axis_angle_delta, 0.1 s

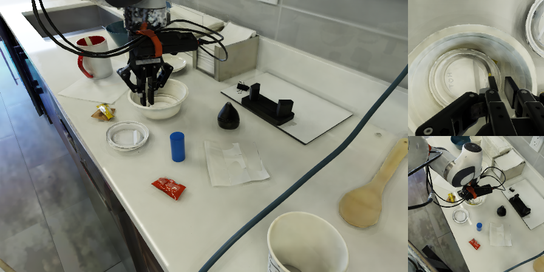R 496 -3 48, -12 4 -99, -89 43 12, 17. Camera 64 -426 406, 67 40 -63, 51 -86 -1

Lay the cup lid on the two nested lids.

position: 0.3 0.2 -1.0; rotation: 0.15 -0.96 -0.23 1.2; gripper: 1.8
